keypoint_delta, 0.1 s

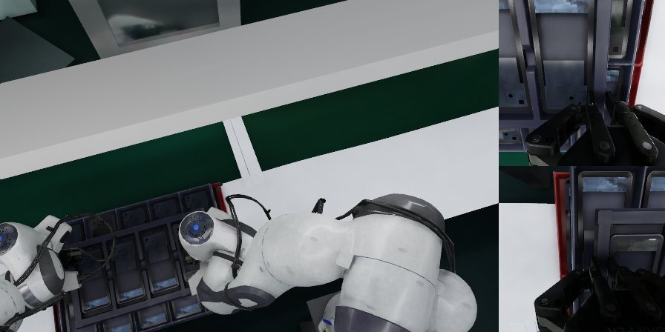R -102 1147 183, 1 100 -1, -96 1 -28, 20. L -490 1145 165, 0 100 1, -96 0 -28, 20. Camera 1213, 0 93 37, 100 0 0

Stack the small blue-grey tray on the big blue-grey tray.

R497503503480500493518500505 L497502506518500506480500495
